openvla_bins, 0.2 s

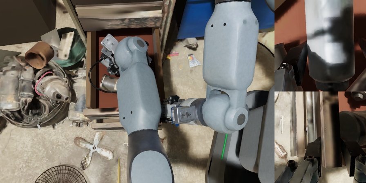R 73 62 773, -46 3 89, -5 -100 1, 25. L -93 -114 904, -25 -1 97, 60 -79 15, 61. Camera 1187, -1 -27 -96

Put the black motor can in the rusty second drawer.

128 128 128 128 128 128 49 128 128 128 128 128 128 183
